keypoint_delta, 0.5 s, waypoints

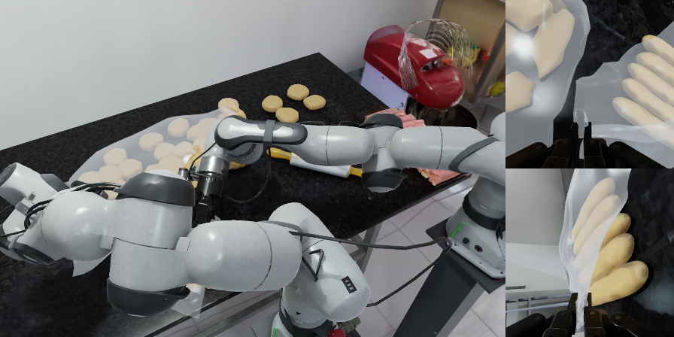R -150 987 702, -18 43 -89, -2 90 44, 10. L -390 977 668, 42 90 12, 80 -30 -52, 9. Camera 1057, 0 72 70, 100 0 0

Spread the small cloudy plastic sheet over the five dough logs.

R506516516494496501494480491 L499513523494503495508499484
